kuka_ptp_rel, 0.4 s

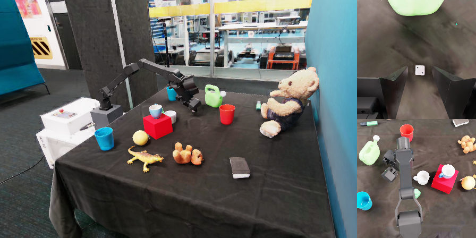R joints 6 146 127 -51 -23 -46, 558 121 19, 27 42 -87, 83 -56 -1, 43. Camera 1005 -913 536, -42 79 -46, 90 44 -7

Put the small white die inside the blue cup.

PTP_REL {A1 0.14, A2 0.18, A3 -0.35, A4 0.60, A5 -0.08, A6 -0.19}
GRIP(0.0)
